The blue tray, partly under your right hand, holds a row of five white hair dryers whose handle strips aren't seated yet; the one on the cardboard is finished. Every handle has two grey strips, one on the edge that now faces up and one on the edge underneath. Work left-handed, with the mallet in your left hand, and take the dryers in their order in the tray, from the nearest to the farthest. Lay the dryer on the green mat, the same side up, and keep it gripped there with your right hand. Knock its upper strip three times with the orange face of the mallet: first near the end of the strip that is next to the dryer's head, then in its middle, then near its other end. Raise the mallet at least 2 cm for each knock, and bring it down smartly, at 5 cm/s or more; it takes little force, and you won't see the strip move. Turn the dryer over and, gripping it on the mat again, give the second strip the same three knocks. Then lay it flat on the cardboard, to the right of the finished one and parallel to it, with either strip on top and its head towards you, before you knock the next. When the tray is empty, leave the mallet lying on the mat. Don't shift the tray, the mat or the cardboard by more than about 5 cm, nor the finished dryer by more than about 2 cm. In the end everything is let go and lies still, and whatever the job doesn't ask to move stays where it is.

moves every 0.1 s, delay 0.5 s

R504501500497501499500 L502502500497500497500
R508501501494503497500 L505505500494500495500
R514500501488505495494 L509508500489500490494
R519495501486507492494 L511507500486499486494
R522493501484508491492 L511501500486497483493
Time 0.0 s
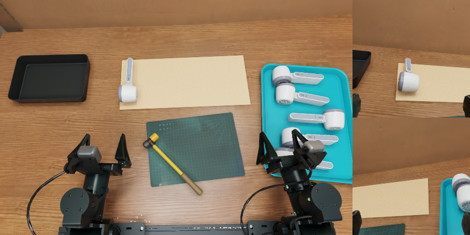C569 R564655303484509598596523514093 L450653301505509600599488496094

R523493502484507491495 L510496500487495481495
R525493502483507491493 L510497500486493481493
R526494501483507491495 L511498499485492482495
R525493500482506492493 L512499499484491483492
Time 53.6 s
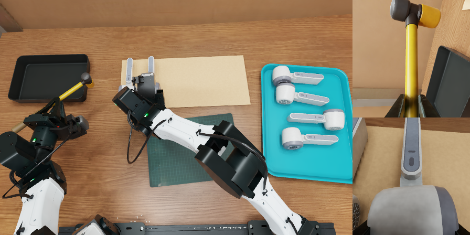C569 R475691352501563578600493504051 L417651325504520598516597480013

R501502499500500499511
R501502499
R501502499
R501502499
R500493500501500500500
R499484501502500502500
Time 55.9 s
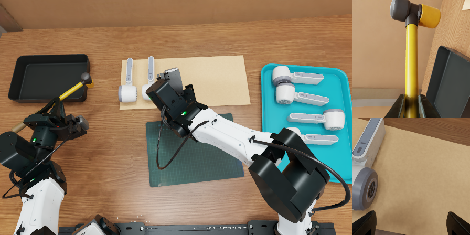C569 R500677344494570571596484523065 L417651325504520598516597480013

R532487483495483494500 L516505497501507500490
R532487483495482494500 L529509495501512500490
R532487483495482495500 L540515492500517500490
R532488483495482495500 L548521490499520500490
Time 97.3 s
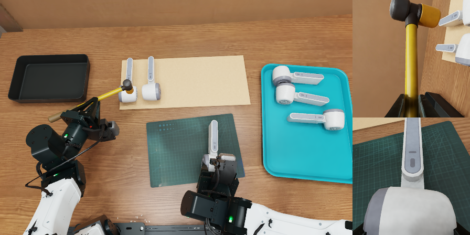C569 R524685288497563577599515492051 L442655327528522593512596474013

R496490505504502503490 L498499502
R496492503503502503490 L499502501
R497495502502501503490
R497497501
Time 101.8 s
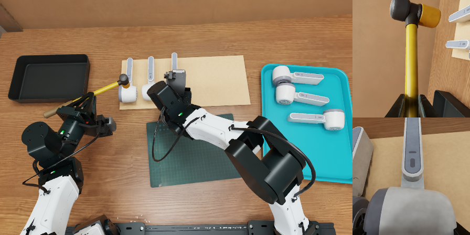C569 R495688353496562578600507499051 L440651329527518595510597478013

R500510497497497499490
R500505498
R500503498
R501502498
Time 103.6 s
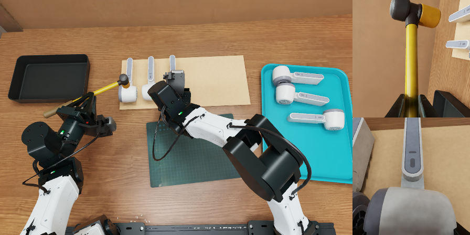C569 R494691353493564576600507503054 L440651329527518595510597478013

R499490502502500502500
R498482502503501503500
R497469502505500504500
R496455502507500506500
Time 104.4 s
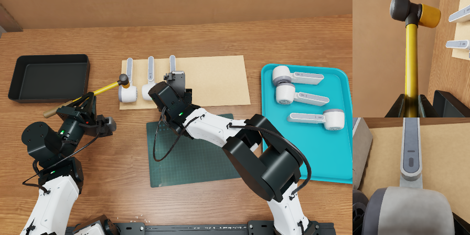C569 R494692353493565576600507503065 L440651329527518595510597478013

R532477491498512509500
R539482492497514511500
R541483492497516512500
R541483491497516513500
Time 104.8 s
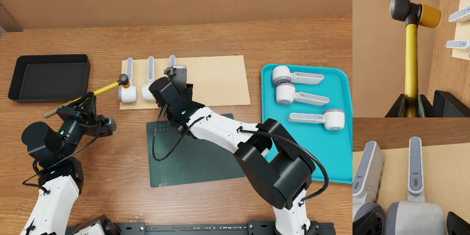C569 R494678353490559580599514502065 L440651329527518595510597478013

R539484490497515514500
R538485490496515514500
R537486490496515514500
R536487490496515514500
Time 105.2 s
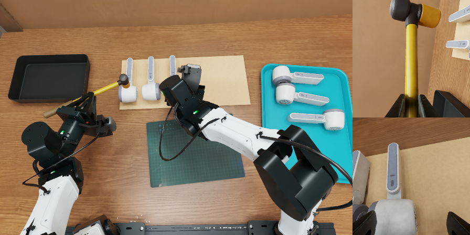C569 R506677350497563577597519489065 L440651329527518595510597478013

R536487489496514514500
R536488489496514514500
R536488489496514514500 L506502497500503501490
R535489489496514513500 L512504494500506502490
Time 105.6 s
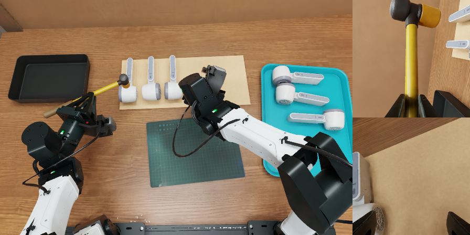C569 R521676347504568573592526471065 L440651329527518595510597478013

R535489489496514513500 L523508488501512503490
R534490490497514513500 L533512482501517505490
R535490489497513513500 L540517477501520505490
R535490489496513513500 L545520473500522506490
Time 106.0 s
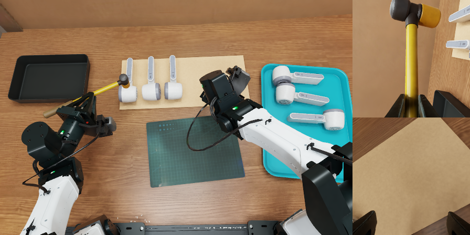C569 R535676344509574567583532454065 L440651329527518595510597478013

R534491488496513513500 L547521472500523506490
R533490489496513513500 L546520472501523506490
R532491489496513512500 L546522471501523505490
R533491490496512512500 L545523470500523505490
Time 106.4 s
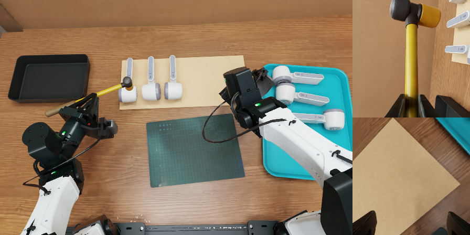C569 R549675341512579560570536439065 L444652327535518592505598479013

R532489491497512512500 L539520473500520504490
R532487493498512512500 L533518475500517504490
R531484496499512512500 L524515480499512502490
R532482498500512512500 L517513483499509501490
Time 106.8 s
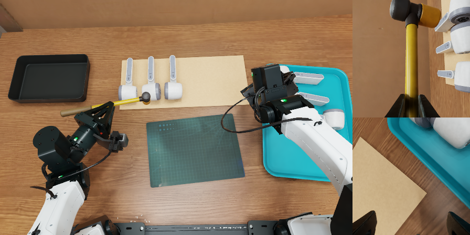C569 R564676337514585551555536425065 L456656322551519584495598481013

R532482500501512512500 L512511486498506500490
R532484500500512511500 L510512486498505500490
R531488500499512511482 L510512487497505499490
R531492501499512510482 L510512487497505499490
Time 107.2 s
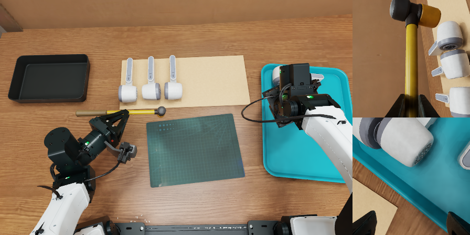C569 R578678331513591540539532414065 L464658318562520576488598484013

R519494502500507508491 L508507490498504499490
R516494503500506507500 L505504493
R515492503500506507500 L503502496
R518492504500506506500 L502501498
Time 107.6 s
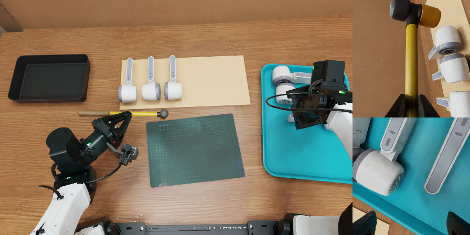C569 R591676328510593534521531407056 L465659317563520575487598484013

R515493504501505505500
R511492505501504504500
R508492504501503504500
R508492505502502503500
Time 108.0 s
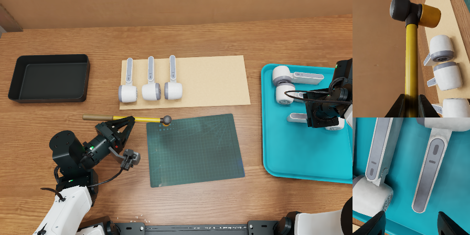C569 R599677326507595529509528404048 L467661314566521573487598483013

R508492505502502503500
R507492505501502503500
R507492505501502503500
R507492506502502503500
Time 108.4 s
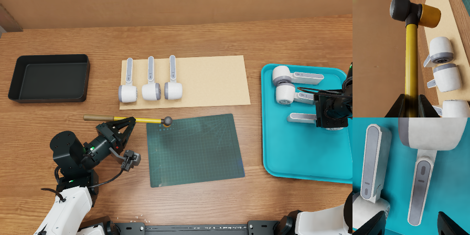C569 R604678325506596526502526403048 L467661314566521572487598483013

R504492506502501502500
R501491506
R499491506
R499491507503499501500
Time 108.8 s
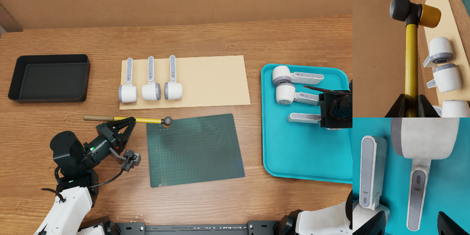C569 R607678325504597524497524403048 L467661314566521572487598483013

R499491507503499501500
R499491507
R500493505
R500495503
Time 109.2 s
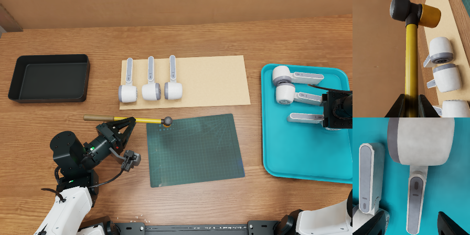C569 R608678324504597524496524403048 L467661314566521572487598483013

R500498501
hold
hold
hold
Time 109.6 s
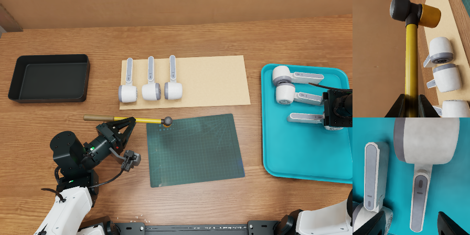C569 R608677326503597526496526403048 L467661314566521572487598483013

R501505501499501500500
R501512501498502501500
R502523502495504503500
R503531502493505504500
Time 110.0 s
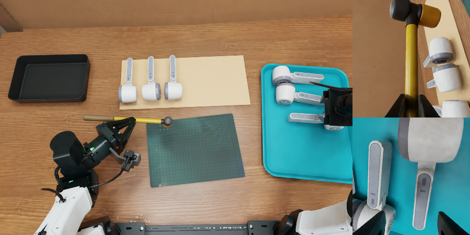C569 R608676326502597526496526404048 L467661314566521572488598483013

R503524502495505503500
R503521502496504502500
R503517503497504502500
R502520503496504502500
R501518502497503502500
R501514502498503501500
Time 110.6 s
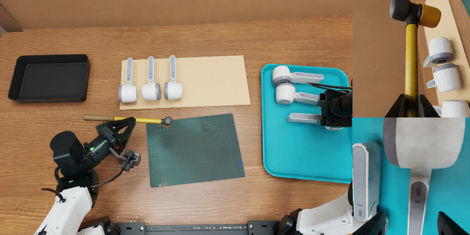C569 R608685325499598518494518402048 L467661314566521572488598483013

R501511502498503501500
R501511502498502501500
R501512502498502501500
R501512501498502501500
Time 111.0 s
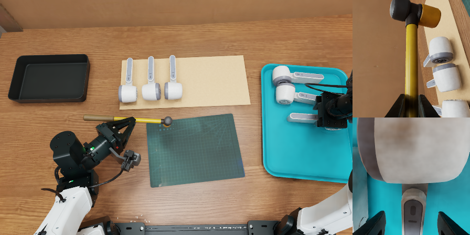C569 R609690326497599514492514401048 L467661314566521572488598483013

R501511501498502501500
R501508502
R501505502
R501503502
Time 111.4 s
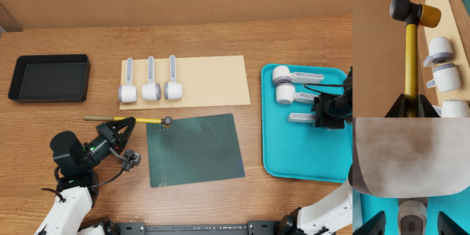C569 R609693326496599512491511401048 L467661314566521572488598483013

R501503502
R501503502
R501503502
R501502501
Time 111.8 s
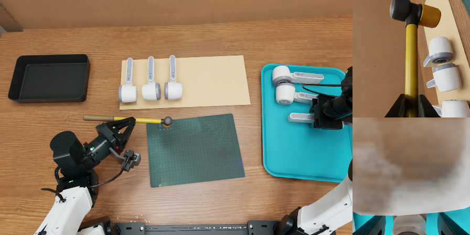C569 R609695326495599510491509401048 L467661314566521572488598483013

hold
hold
hold
R500501500500500500460
R500500500500500500460
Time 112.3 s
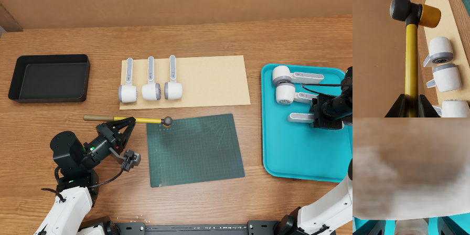C569 R609696326495599510490509401048 L467661314566521572488598483013

R500500500500500500475
R500500500500500500480
R500500499500500500480
R500500499500500500480
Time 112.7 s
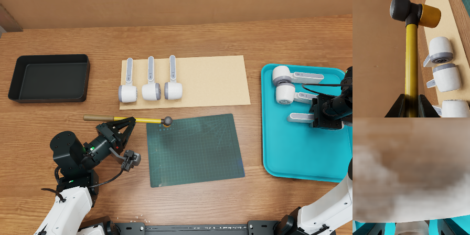C569 R609696326495599510489510401026 L467661314566521572488598483013

R500495500501500499490
R500490500502500498490
R500477500506500497490
R500464500509500495490
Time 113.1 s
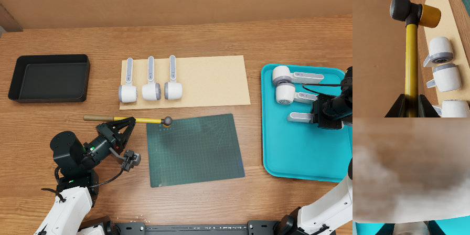C569 R609696326495599510489510401021 L467661314566521572488598483013

R497454500512499494490
R494451498512498494490
R483462492508494496490
R473472488504490497490
R462483484500486499490
R455488484498483499490
R453492483497481499490
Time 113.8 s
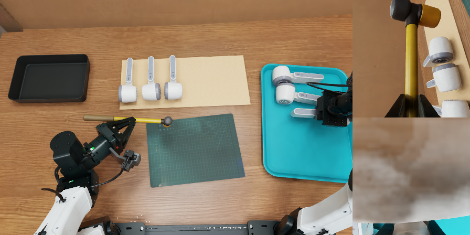C569 R610684328500598521490521403021 L467661314566521572488598483013

R453494482497481499490
R454495481497480499490
R454496481497481499490
R455497481497481498490
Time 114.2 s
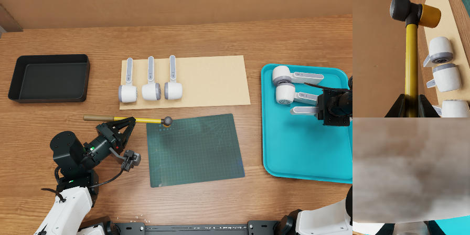C569 R601678325499597524499524403021 L467661314566521572488598483013

R455497480497481498490
R456498480497481498490
R458498480497481498490
R459498479497481498490
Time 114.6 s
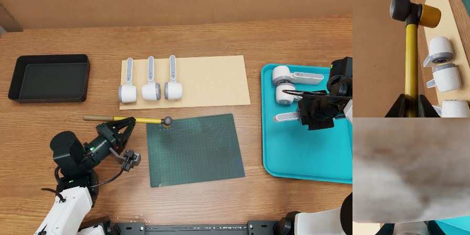C569 R587677322495598520517520404021 L467661314566521572488598483013

R460498479497482498490
R460498479497482498490
R460498479497482498490
R461500479498483498490
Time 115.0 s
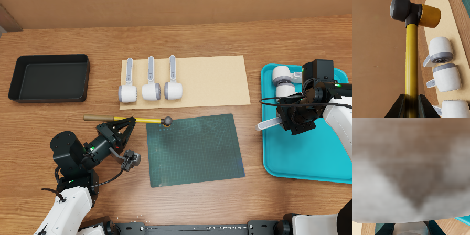C569 R571676318491598516535518408021 L467661314566521572488598483013

R462502481498484498490
R463507481499487499490
R464512481499489499490
R465518481499490499490
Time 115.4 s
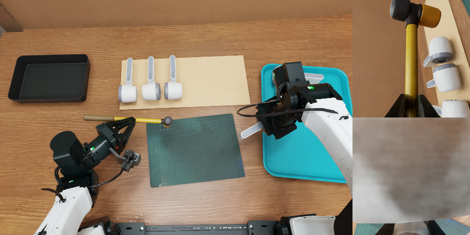C569 R557676314489599510552514416021 L467661314566521572488598483013

R466521481499491499490
R467523480499492499490
R470522480499493499490
R480517483498495499490
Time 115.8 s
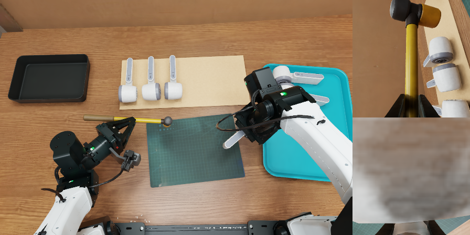C569 R543677310487599508566515426021 L467661314566521572488598483013

R486517485497497498490
R489518488497497497490
R489519487497496497490
R492516487497497497490
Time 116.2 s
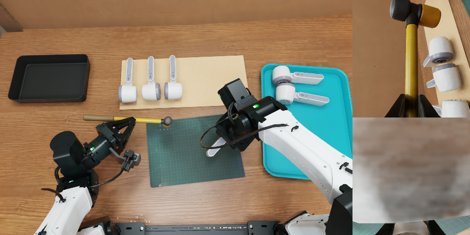C569 R530683306485598508573517434021 L467661314566521572488598483013

R496514489497498497490
R500514490497498496490
R501514491497498496490
R500513492497498496490
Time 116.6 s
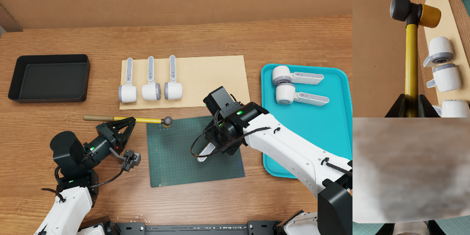C569 R525687304485599506575515436021 L467661314566521572488598483013

R500512493497498496490
R500511494498499497490
R499506496
R499502496
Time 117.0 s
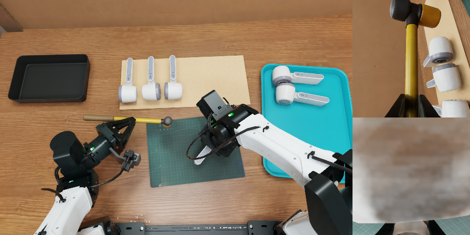C569 R524691303487599503576512436021 L467661314566521572488598483013

R500501496
R500501495
R500501496
R500501496
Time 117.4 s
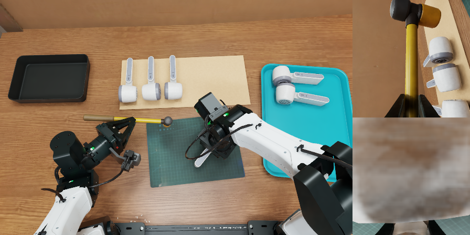C569 R524694302489599500576509436021 L467661314566521572488598483013

R501501496
R502501497
R502501498
R503501499
R502500499
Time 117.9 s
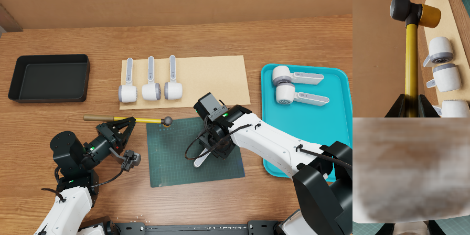C569 R523694302489599500577509437021 L467661314566521572488598483013

hold
hold
hold
hold
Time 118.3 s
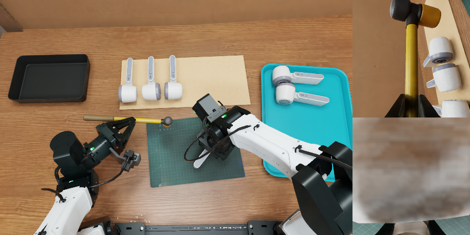C569 R523694302489599500577508437021 L467661314566521572488598483013

R500499500500499500540
R500499500500500500540
R500499500500500500540
R499499500500500500524
R499499500500499500516
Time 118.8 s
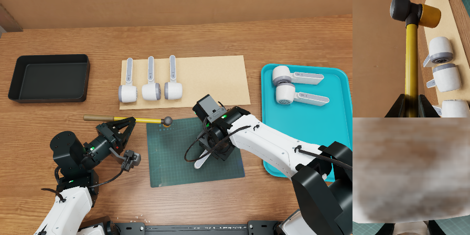C569 R524695301490600500577508437021 L467661314566521572488598483013

R499499500500500500505
hold
hold
hold
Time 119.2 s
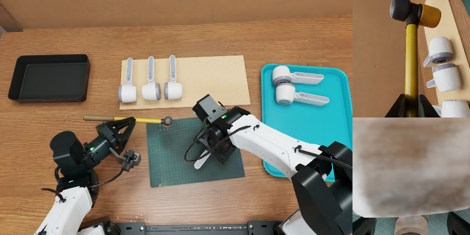C569 R524695301490600500577508437077 L467661314566521572488598483013

R503498505496499504500 L507501497500503500490
R507498510492499507500 L514503494500506500490
R509496516487498512500 L524505489500510500490
R510498520483497516500 L531508485500513500490
R508500519481495519500 L536508483501515501490
R506500518481494521500 L536509482500515500490
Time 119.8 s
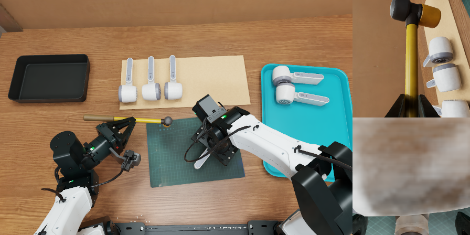C569 R524695301490600500577507437081 L468661314566521572488598483013

R499500513487494517500 L524507487501511500490
R497499512490495517500 L520507489500509500490
R498498510490496515500 L520506490500509500490
R500500512490497515500 L522506489500510500490
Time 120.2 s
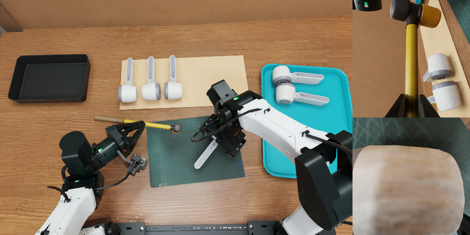C569 R530693307482597485575504434081 L477663310575521563485598484013

R500502511493498512500 L515506492500507500490
R498503507496499509500 L512506493499506500490
R496502504498499507500 L511505493499505500490
R496502502498500506500 L511504493500505500490
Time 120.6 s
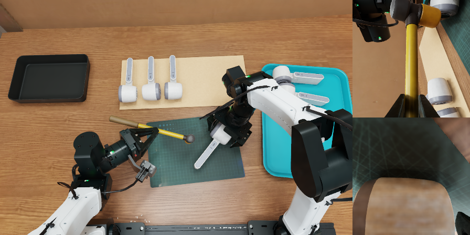C569 R532692310471591470577504436081 L486664306582521554484598487013

R497503502498500505500 L510503495500504500490
R498503502497501504500 L509505495500504500490
R498503502497501504500 L508505496499503500490
R498503501498501503500 L508505496499503500490
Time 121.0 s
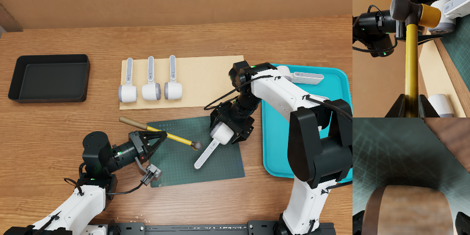C569 R533692313466588466578506438081 L490666304585521548483598487013

R499501501 L505504497
L502504499
L500503500
L500503500
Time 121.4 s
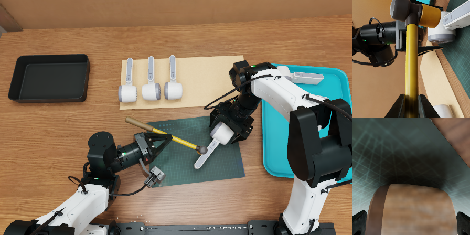C569 R533692313464586465578507438081 L494666302587521544482598489013

L500503500
L500503500
L500503500
L500502500
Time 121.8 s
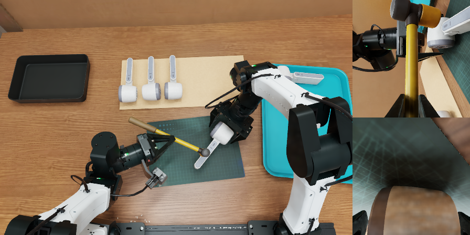C569 R532692313462585464577508437081 L495666302588521542482598490013

hold
hold
hold
R500501500500500500460
R500501500500500500460
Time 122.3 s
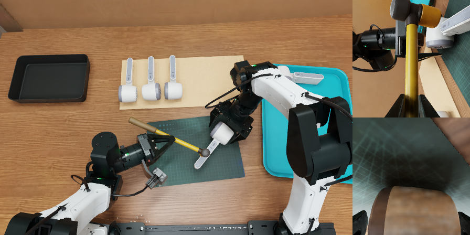C569 R532692313462585464577508437081 L495667302588521542482598489013

R500501500500500500460
R500500500500500500460
R500500500500500500460
R500500500500500500460
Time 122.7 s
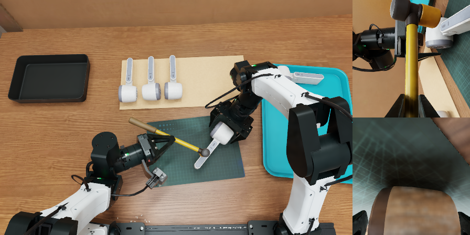C569 R532692313462585464577508437061 L495667302588521542482598489013

hold
hold
hold
hold
